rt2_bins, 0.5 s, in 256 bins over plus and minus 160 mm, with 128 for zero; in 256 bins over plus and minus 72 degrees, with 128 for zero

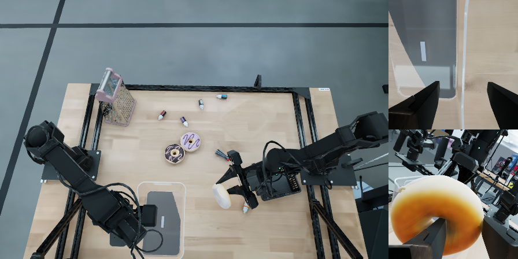R -120 -66 200, -38 92 -9, 80 38 46, 31. L -207 217 145, 0 -8 -100, 1 100 -8, 42. Camera -295 20 1034, 41 0 -91, 1 -100 0

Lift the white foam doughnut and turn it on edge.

0 135 125 140 136 128 127 205 128 128 128 128 128 128 118
